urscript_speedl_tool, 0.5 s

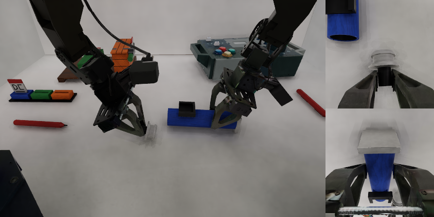R 123 299 361, -34 94 3, -11 -1 -99, 44. L -54 292 319, 49 87 -3, -9 2 -100, 17. Camera 324, -1 60 80, 100 1 0

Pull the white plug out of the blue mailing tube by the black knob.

speedl(in_tool([0.000, 0.000, 0.000, 0.00, 0.00, 0.00]), a=5) # right
rq_move(133) # right
speedl(in_tool([-0.002, 0.002, 0.000, 0.00, 0.00, 0.00]), a=5) # left
rq_move(246) # left
